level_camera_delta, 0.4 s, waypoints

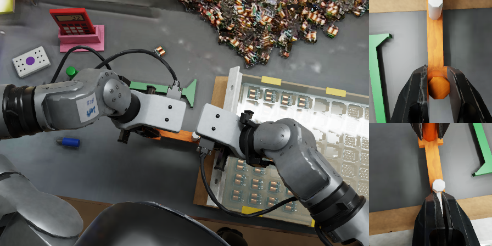R 35 659 129, -63 75 19, 31 2 95, 4. L -45 662 148, 43 90 -10, -22 0 -97, 18. Camera 724, 0 97 23, 100 0 0

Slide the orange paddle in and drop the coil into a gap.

R507494500500499500540 L501499500501500500482
